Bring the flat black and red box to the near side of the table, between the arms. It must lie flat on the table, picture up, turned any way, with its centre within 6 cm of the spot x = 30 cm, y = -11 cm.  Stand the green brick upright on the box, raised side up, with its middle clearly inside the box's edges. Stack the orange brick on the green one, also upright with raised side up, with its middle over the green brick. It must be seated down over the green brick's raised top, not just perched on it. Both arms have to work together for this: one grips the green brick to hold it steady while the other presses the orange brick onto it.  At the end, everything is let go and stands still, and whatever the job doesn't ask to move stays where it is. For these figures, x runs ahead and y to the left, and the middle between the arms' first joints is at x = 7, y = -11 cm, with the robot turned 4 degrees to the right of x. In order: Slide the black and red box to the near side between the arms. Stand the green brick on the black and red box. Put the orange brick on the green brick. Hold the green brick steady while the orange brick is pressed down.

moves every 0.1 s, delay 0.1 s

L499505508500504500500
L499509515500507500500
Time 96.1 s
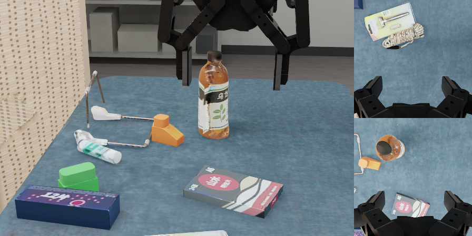C523 R536553492503600498599497488085e651464477 L518547371500600498599500483085e635464352

L498517528500514500495
L497524538500519500495
L497524532501516499495
L497527535501518498500
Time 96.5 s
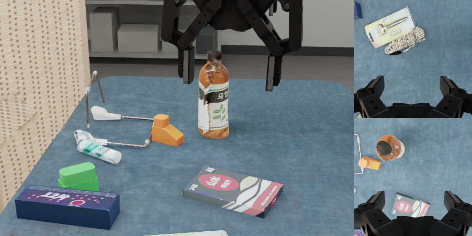C523 R536553492503600498599497488085e651464477 L518549377498600497596501472080e634463351

L496527537502520498500
L496523531502517498500
L497524535502519498492
L497526538502521498492
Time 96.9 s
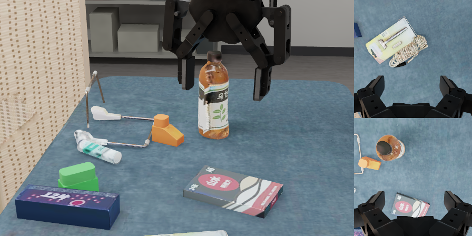C523 R536553492503600498599497488085e651464477 L517554386498600497590500455079e628461350

L496527543502525499490
L496528546501526498500
L496529547501527498494
L496528547501527498500
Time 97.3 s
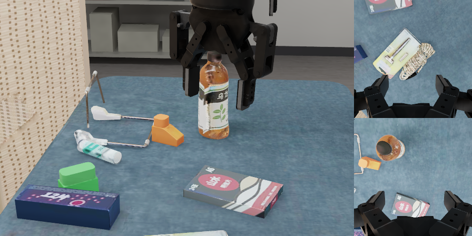C523 R536553492503600498599497488085e651464477 L516560397497600497577500436068e621459351

L494527547502527497494
L494526546502527497500
L493525546501527497500
L493526546501527497500
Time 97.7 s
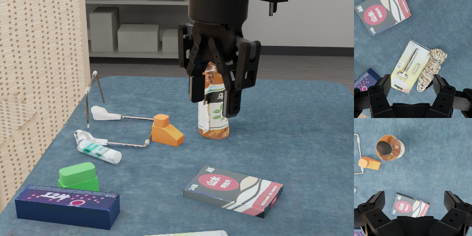C523 R536553492503600498599497488085e651464477 L516567409497600498557500418061e612457354

L493526546501527498500
L493527546501527498500
L494528546501527498500
L494528546500528498500
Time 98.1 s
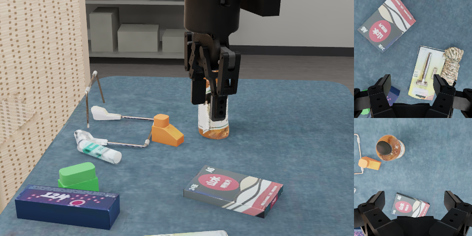C523 R536553492503600498599497488085e651464477 L515572421498600499533500405061e602455359

L493529546500528498500
L493530546500528498500
L492533545500527498500
L492535545500527498500
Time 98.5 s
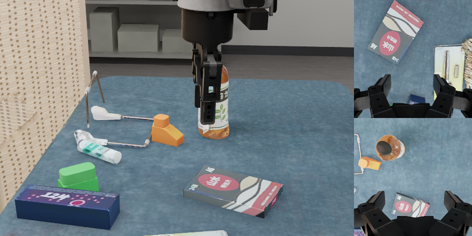C523 R536553492503600498599497488085e651464477 L514579433499600500506500400061e592456366

L492537544500527499500
L491538542499527499500
L492531533499521500500
L493529528499518500500
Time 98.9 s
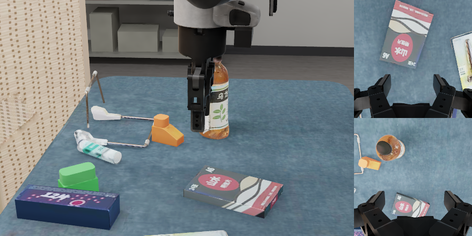C523 R536553492503600498599497488085e651464477 L513587444500600500481500402061e582459374

L493527524500516500500
L494524521500515500500
L494523519500513500500
L495518515500510501500
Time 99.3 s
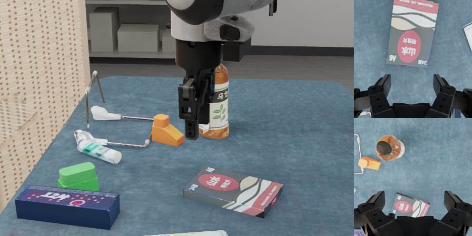C523 R536553492503600498599497488085e651464477 L512594450500600500467500406061e576462379

L495517513500508501500
L496515511500507501500
L496515510500507500500
L496515510500507500500
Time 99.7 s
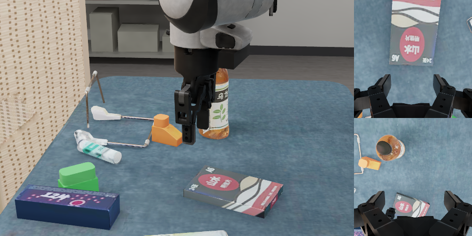C523 R536553492503600498599497488085e651464477 L512597453500600500461500408061e573463382

L496515510500507500500
L496516510500507501500
L497514509500506501500
L497512507500504501500
